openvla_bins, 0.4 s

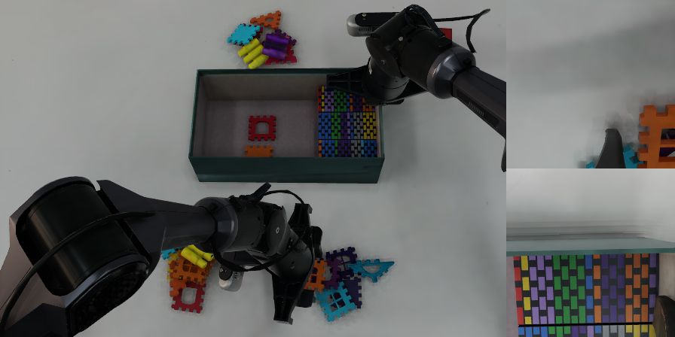R 195 -111 884, 9 17 98, 100 1 -10, 2. L 83 158 841, 37 43 82, 20 -90 38, 61. Camera 856, -8 -40 -91

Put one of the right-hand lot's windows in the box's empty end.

128 128 128 128 128 128 0 128 128 128 128 128 128 159
